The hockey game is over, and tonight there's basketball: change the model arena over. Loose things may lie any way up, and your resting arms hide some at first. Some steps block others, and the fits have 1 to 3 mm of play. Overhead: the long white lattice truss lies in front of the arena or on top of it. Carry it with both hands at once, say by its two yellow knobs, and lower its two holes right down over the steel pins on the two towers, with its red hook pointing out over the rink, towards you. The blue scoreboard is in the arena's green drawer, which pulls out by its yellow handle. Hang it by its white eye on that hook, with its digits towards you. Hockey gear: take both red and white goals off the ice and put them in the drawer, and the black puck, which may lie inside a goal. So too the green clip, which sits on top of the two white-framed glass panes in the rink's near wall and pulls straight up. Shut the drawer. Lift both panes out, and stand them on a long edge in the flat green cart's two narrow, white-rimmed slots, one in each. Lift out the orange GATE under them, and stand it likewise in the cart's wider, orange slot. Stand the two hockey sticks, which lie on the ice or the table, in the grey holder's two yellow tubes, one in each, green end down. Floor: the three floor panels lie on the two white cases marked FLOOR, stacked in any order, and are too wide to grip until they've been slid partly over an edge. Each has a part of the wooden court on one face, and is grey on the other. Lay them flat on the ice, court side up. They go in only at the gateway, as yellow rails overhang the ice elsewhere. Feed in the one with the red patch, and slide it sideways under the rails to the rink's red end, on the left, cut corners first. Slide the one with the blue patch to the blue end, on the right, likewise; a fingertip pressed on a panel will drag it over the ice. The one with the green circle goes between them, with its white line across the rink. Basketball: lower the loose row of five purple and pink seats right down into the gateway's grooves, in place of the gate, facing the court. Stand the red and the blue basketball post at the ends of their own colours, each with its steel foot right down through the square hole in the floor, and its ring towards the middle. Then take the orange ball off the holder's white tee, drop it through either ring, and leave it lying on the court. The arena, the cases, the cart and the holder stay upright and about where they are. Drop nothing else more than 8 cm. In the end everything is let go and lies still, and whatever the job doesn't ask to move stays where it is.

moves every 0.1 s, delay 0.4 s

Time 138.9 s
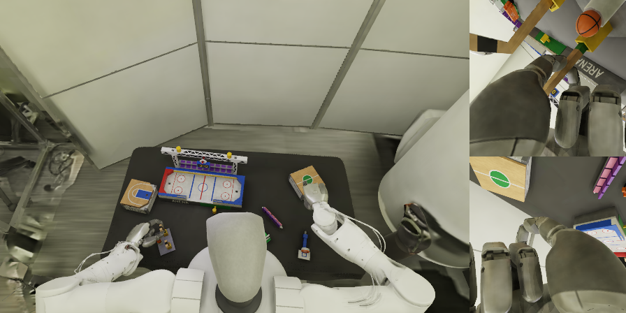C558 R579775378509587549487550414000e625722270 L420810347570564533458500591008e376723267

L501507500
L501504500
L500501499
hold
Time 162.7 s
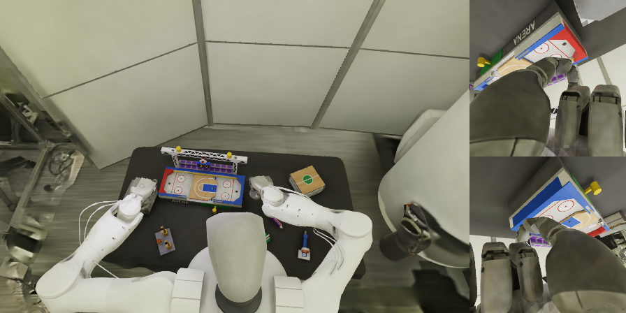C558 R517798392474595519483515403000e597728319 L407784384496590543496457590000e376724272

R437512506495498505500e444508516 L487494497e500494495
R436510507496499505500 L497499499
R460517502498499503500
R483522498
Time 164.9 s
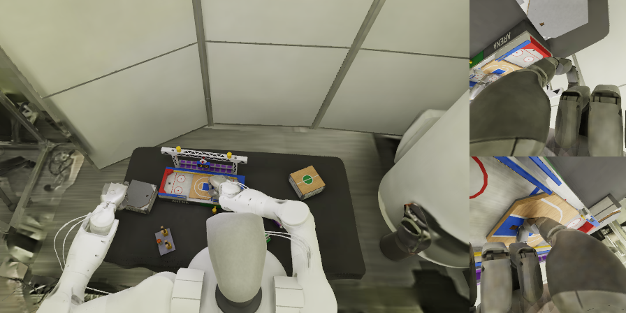C558 R470812398460591507485501401000e556738332 L385774377490586550485449585000e378728254

R515501499
R514502499
R515502498
R514502498e509492501
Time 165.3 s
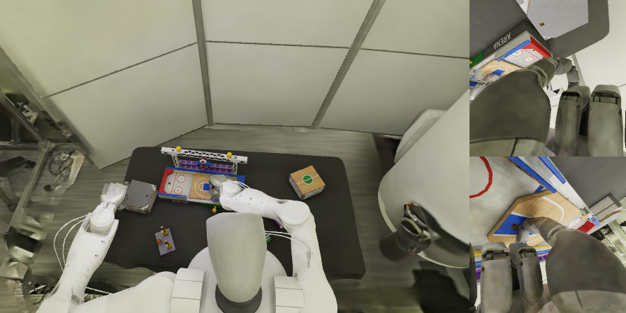C558 R472812399460591507485501401000e557738332 L385774377490586550485449585000e378728254

R515503499e508491501
R516503499
R515503498
R515502498
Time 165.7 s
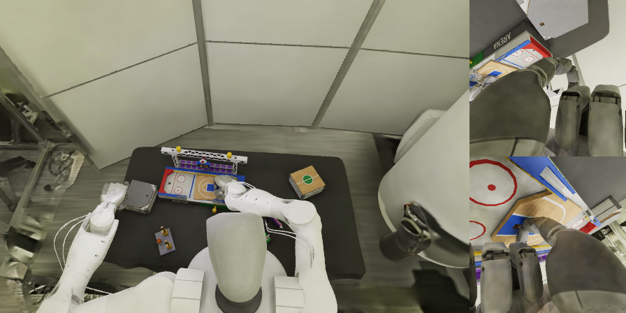C558 R476812398460591507485501401000e561737332 L385774377490586550485449585000e378728254

R516502498
R514502498
R515502498
R516502498e507490500
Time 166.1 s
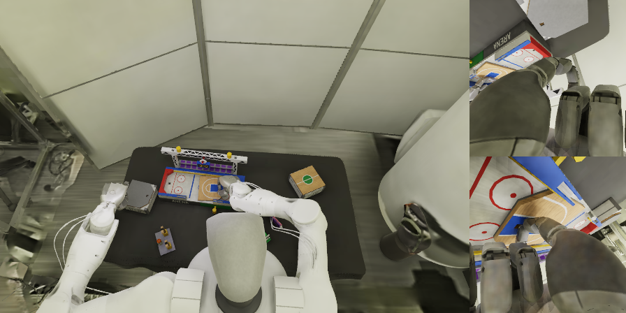C558 R481812398460591507485501401000e565735332 L385774377490586550485449585000e378728254

R515502499e505489500
R514501499
R512500498
R511501499
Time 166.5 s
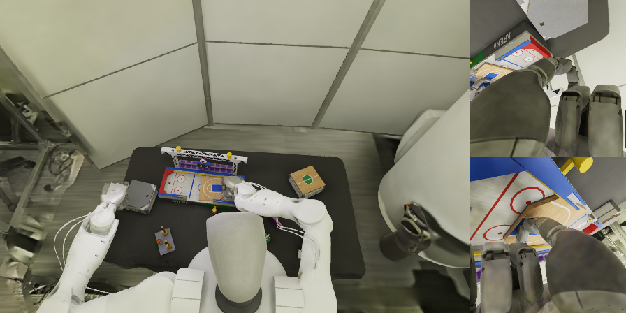C558 R488812397460591507485501401000e570733332 L385774377490586550485449585000e378728254

R508503500
R507504500
R507504499e500494501
R508503499e499493501
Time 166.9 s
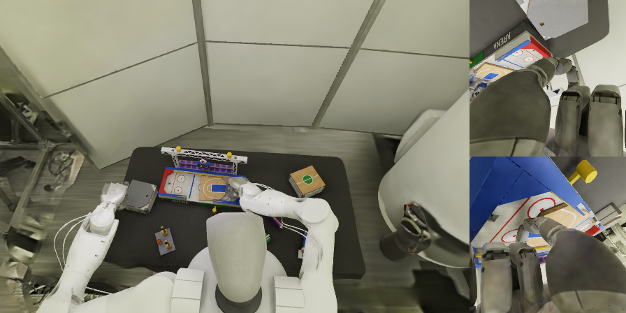C558 R493813396461592507485501401000e573730331 L385774377490586550485449585000e378728254

R509504499
R509504499
R508503499
R508503499
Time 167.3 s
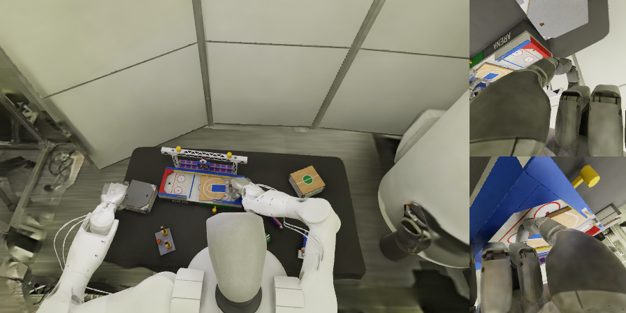C558 R496814396460591507486501401000e574729331 L385774377490586550485449585000e378728254

R508503498
R508502498
R507504499e499494501
R505503499e497494501
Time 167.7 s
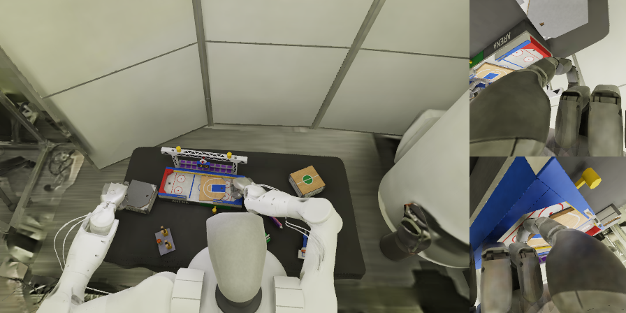C558 R498814396460591508486502401000e575728331 L385774377490586550485449585000e378728254

R505502499
R508505500
R505503499
R505502499
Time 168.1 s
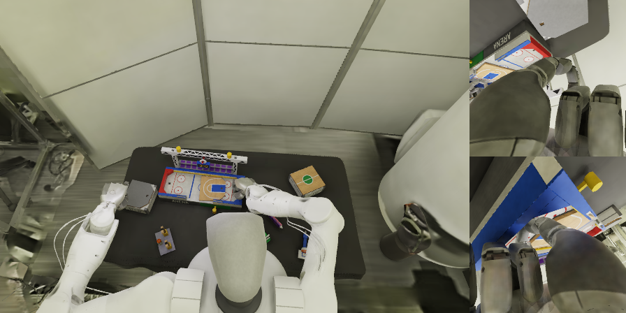C558 R500814396460591507485501401000e576727331 L385774377490586550485449585000e378728254

R506502499e499495501
R506503499e498494501
R505503499
R506502499
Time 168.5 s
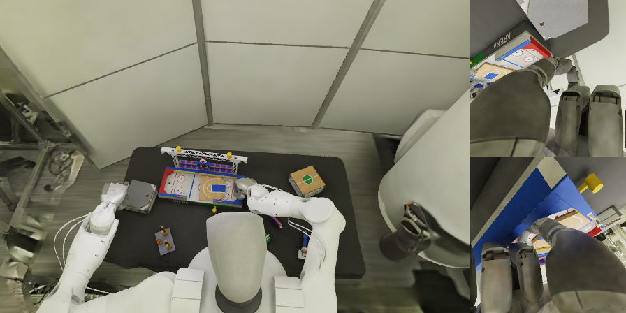C558 R501814396460591507485501401000e576727331 L385774377490586550485449585000e378728254

R506502499
R504502499
R503503499
R502503499
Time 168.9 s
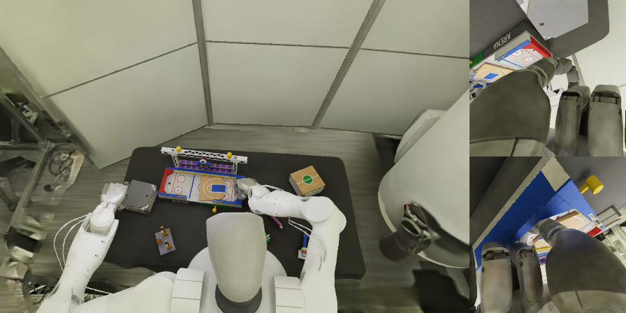C558 R502814396460591507485502401000e576725331 L385774377490586550485449585000e378728254

R502503499
R500500500
hold
R501500499
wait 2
